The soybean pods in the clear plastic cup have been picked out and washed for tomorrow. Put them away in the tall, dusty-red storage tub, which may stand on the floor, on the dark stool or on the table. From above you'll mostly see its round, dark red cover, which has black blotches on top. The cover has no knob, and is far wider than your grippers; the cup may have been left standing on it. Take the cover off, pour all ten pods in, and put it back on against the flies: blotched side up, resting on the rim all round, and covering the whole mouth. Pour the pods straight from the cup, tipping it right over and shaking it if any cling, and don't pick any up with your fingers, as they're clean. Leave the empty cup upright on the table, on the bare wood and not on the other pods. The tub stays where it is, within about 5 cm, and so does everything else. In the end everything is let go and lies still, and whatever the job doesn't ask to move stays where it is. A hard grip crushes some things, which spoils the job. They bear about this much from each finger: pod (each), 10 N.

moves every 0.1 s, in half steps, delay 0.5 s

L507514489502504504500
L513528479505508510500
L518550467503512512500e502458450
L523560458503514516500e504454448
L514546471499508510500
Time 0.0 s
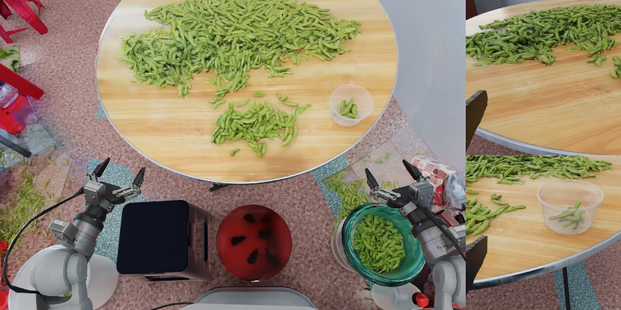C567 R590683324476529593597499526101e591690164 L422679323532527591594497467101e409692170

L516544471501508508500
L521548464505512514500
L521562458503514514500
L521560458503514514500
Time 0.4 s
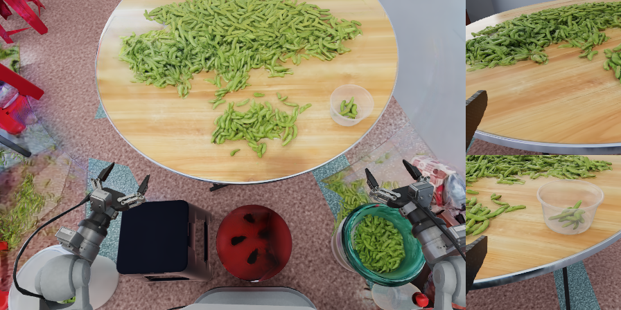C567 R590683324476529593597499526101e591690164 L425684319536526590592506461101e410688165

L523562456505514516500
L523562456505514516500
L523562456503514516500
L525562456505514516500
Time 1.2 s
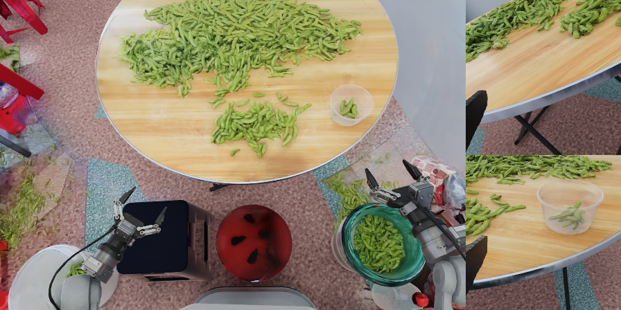C567 R590683324476529593597499526101e591690164 L433704304547528584580528446101e414678153

L523560458505512516500e503488490
L525558458505514516500e497488492
L525560456503516516500
L523558456505514516500
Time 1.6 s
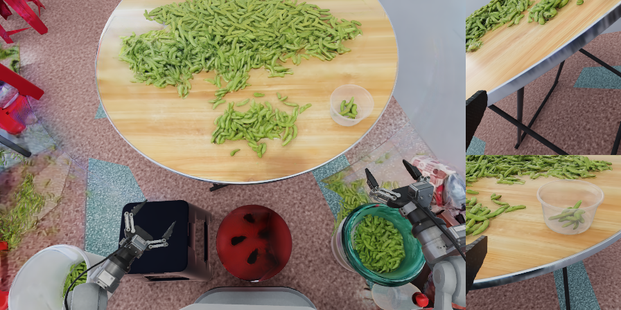C567 R590683324476529593597499526101e591690164 L437714297551529581571539441101e416676151

L523558456505514516500
L523556460505512514500e492490497
L523554462507512514500e482488499
L529560452505516516500
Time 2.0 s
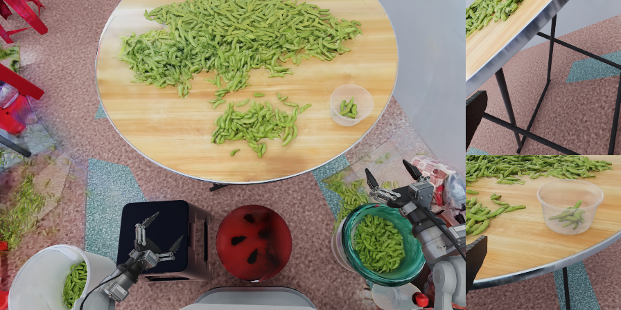C567 R590683324476529593597499526101e591690164 L442726288556532576557551436101e418674149

L525558454503516516500
L523554460505514516500e439468510
L529558454505516516500
L530560450503516514500
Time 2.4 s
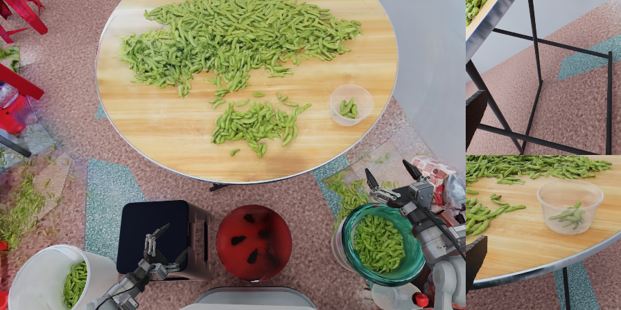C567 R590683324476529593597499526101e591690164 L447737280559535572544561434101e418674148

L527556454503514514500e475492510
L527558454505516516500
L527556454505516516500
L525554460505514516500e479498512
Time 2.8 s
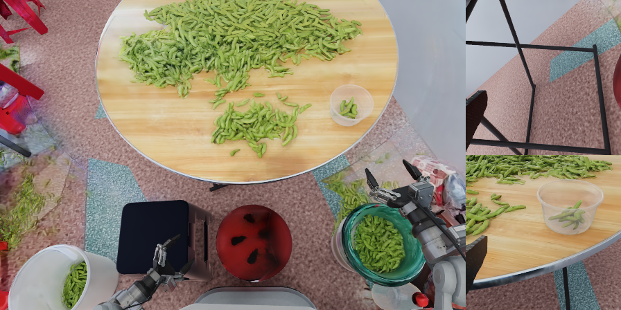C567 R590683324476529593597499526101e591690164 L451748273562540568529569433101e412671149

L525554460507514516500e463494519
L527556454505516516500
L527556456503514516500
L527554460505514516500e466500525
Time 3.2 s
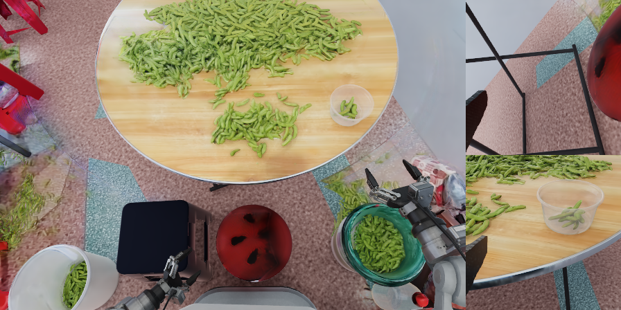C567 R590683324476529593597499526101e591690164 L456759263565545562513574434101e408669151

L525552462507512514500e452498534
L523546460505514514500
L522538466503512510500
L515528479503508508500e483506517
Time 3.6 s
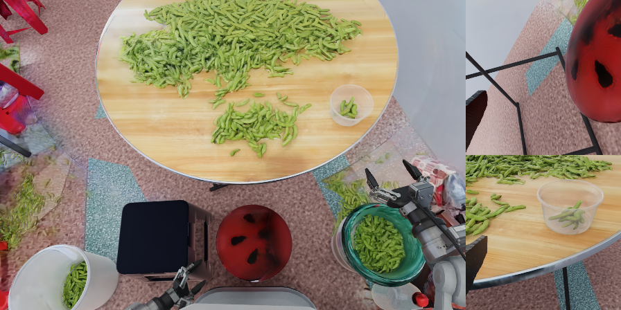C567 R590683324476529593597499526101e591690164 L460770255565550557497577437101e404669153

L509524485502506506500e481504517
L509514487502506504500
L507514491
L505512492500502504500
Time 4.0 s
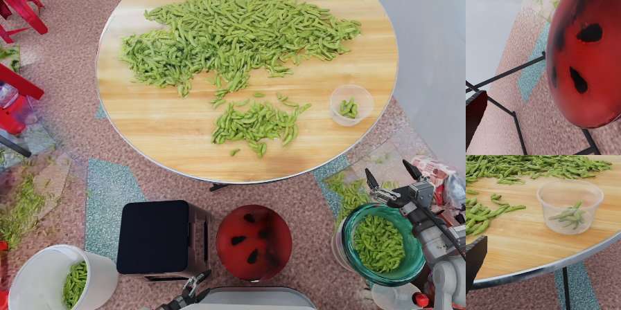C567 R590683324476529593597499526101e591690164 L465779248565554554483579441101e399670157

L505514492500504504500e491502509
L505510492502504504500e491502511
L505512492
L505512492502504504500
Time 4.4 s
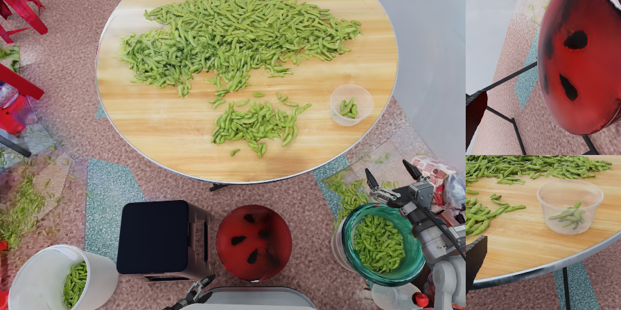C567 R590683324476529593597499526101e591690164 L466783245565555552478579443101e397671159

L504508496
hold
hold
hold
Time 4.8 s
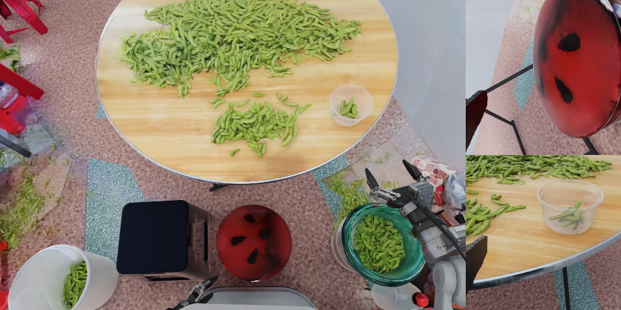C567 R590683324476529593597499526101e591690164 L467786244564557551475579445101e396671160

R493504517498498496494 L504516504504496500494
R489508535495494492494 L508532503506492502494
R480510554493490488487e588474554 L514552501508488501489
R479514566491490487490e605460567 L518562503512486503492
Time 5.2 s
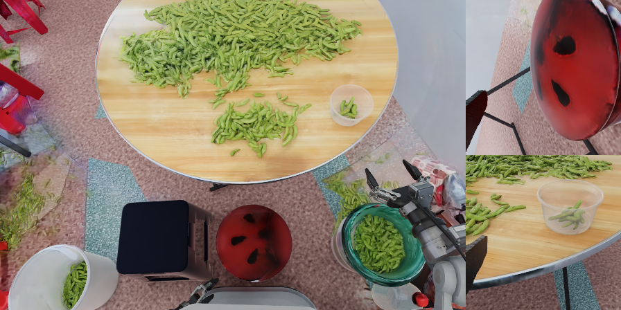C567 R590683324476529593597499526101e592689165 L468787243564557551473579446101e397672161

R483512541493492492493 L512546499508492501494
R483512541493492492489 L510542499506492502491
R482516555493490488491e581452570 L508548505510490503493
R479512566493488486493e592432582 L518554501510490501495
R481520564491490485489 L514556499508490501492
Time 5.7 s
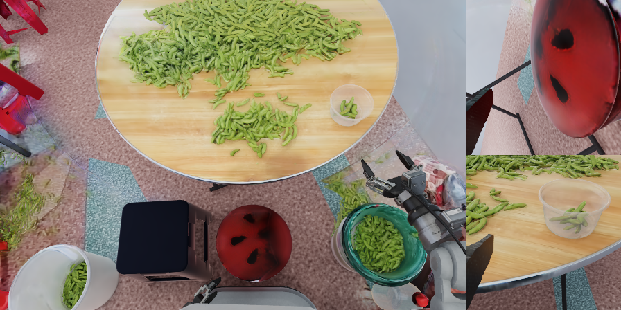C567 R588685332474534590595494530091e601687172 L470793244560554558475582449092e403677160

R479518566491490487490 L512560503510488503493
R477514564491490487493e567418595 L514556501510488501494
R484512555491492489493e560406584 L514554499508490501493
R489514543493492488494 L508548499506492504494e529540538
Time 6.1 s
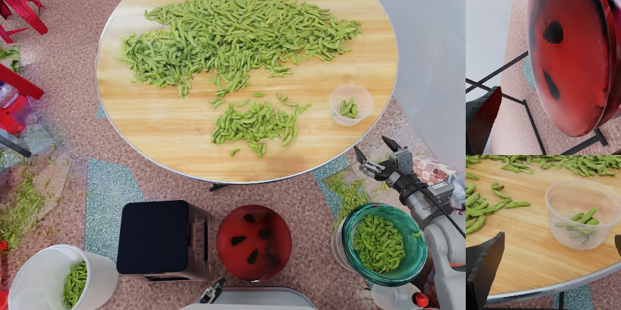C567 R583687343471540587593489536079e617680185 L473802245556550566477586454083e411686162

R492514535495494492500 L508540499504494502500e521534537
R492508531498496494500e515464545 L508532497504496502500
R495504520498498496500e514460531 L506522500
R499504516498498494500 L504518500502496500500
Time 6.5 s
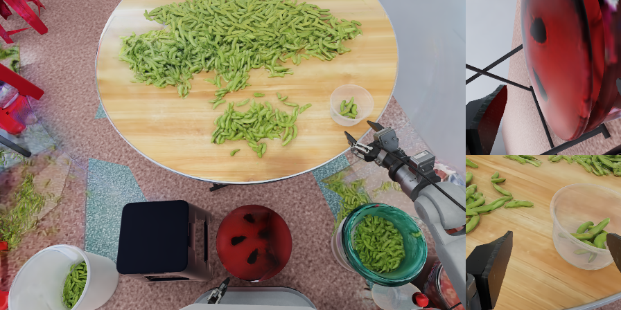C567 R579689355469548582589483543069e630667202 L476812246550545574480589459076e421695166

R497504514498496496500 L502514502
R495502514e504492522 L504516500502496502500e506516524
R497504514498498498500e504486522 L502514500e504516526
R497504514 L510516495502500500500
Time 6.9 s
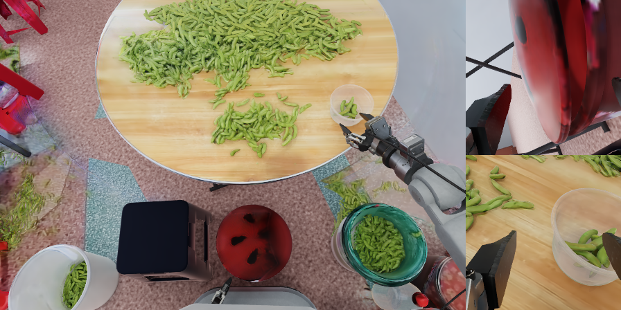C567 R576691362468552580586480547064e634658213 L477819246546543578480590462071e426701172

R497502514498498496500 L502516500
R497502508 L502510502
R500500504e502490506 L498504500
Re504486502
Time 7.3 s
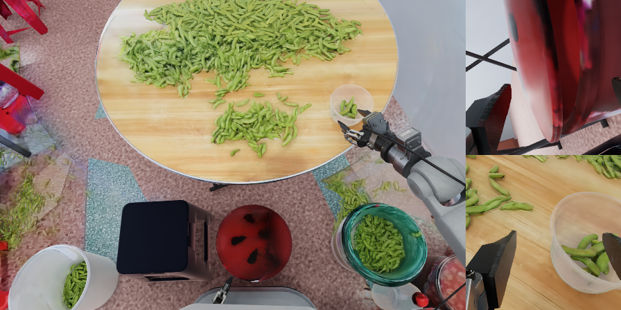C567 R575692365468553578585479549064e635656217 L478822246543541580481591463071e429704176

hold
hold
hold
R495518518500500500483 L509506517502498500495
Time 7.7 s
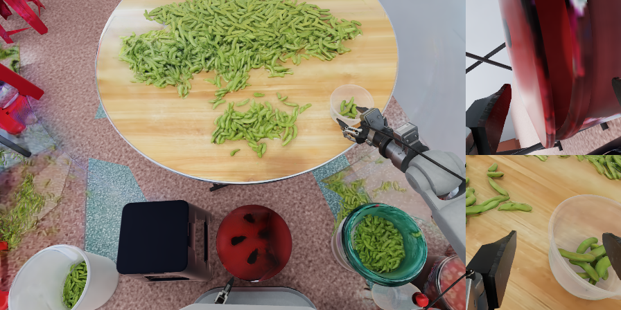C567 R575692367468555577584478550064e635657220 L479824246543540581481591464071e431706179

R489534535500500500483 L519512535502498500495
R481550543498500502477 L521512539
R481552547500500502486e479536546 L514510527
R488536531500500500491e490510533 L507508510
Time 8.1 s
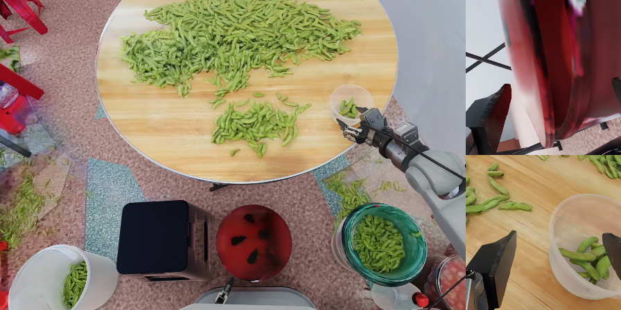C567 R575692367468555577584478550064e635656221 L478824246543541581481591464071e431706179

R494532523498502498488 L506504506e491504511
R492530525500500500489 L504504504e487502511
R489536521498500502491 L506502502500504502466
R495532516e495502516 L502502500500502502466
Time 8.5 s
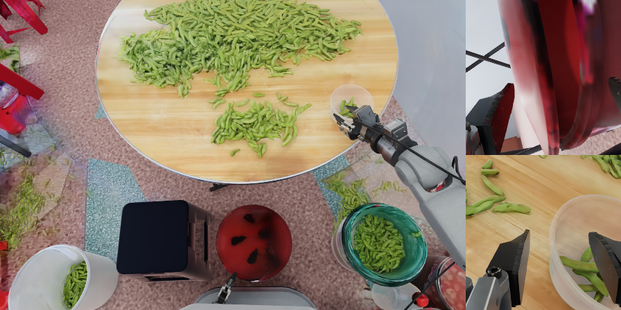C567 R572699374468554577584478550042e632664226 L481825252542539582482592465066e434708183

R497516510500500500481e503490512 L500500500500500500474
R500508504500500498482 L502500500500500500486
R502502502500500498479 L498500494500500500485
R500502500500500500489 L493500486500500500485
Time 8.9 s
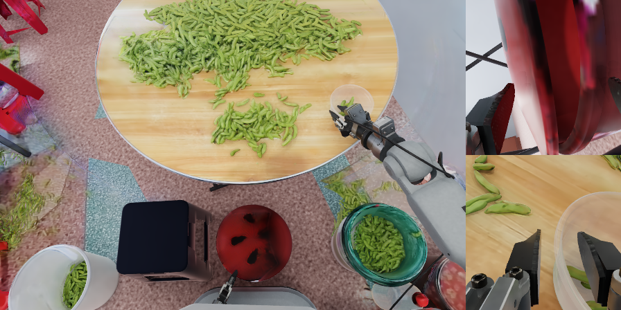C567 R571706379468555577584478550028e629667231 L482826253542540582482592465063e433709185

R500486498502500500493 L486500473e484498501
R500468498502500502493e512474499 L481500465e482496499
R498454500510500503493e514472493 L485500465
R498452504516500503493 L490500475
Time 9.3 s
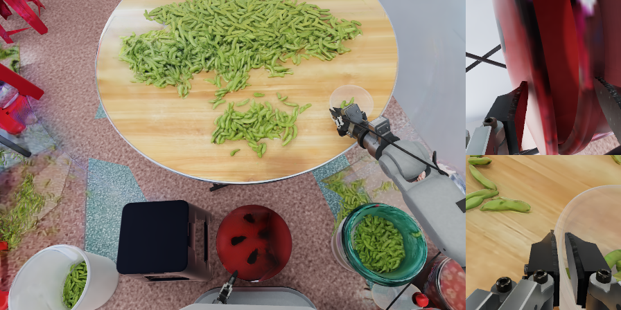C567 R570708381468555577584478550009e629667233 L482827253542540581481592465047e433709185

R494468496512498505493 L490500479
R498472498510498505493 L491502481
R502478500506500502493 L491502487
R500484500506500502493 L493502488
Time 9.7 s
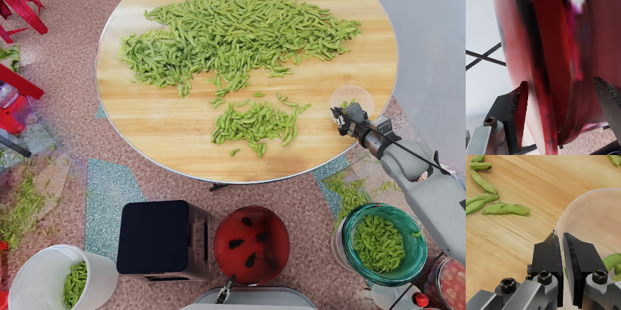C567 R570705381468553578584478549008e630665233 L480826249542540582481592465047e431709185

R498480500508500503493 L495502490
R500482500508500503493 L495502490
R500480500508500503493 L495502490
R500480500508500503493 L495502490e488500505
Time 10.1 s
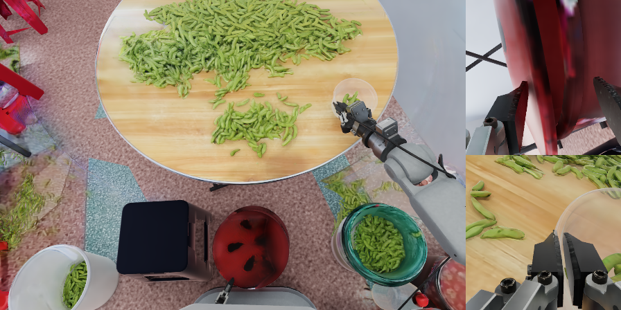C567 R570698381466546582585477548008e632662230 L478826246542540582481592465047e431709185

R500484500506500502493 L495502490e486500505
R498490500 L499502492
R498492502 L500502496
R500494502
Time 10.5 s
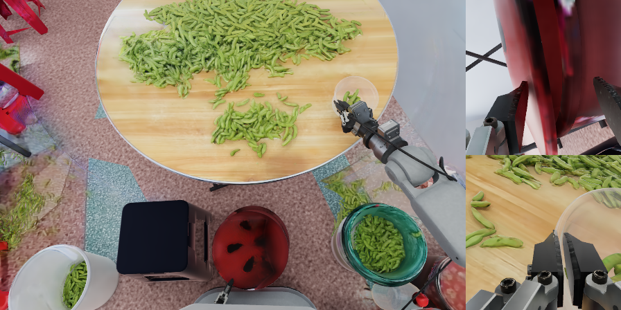C567 R570695381465541584585476547008e632662229 L478826245542540582481592465047e430709185

R500494502
R500494502
R500494502
R500494500
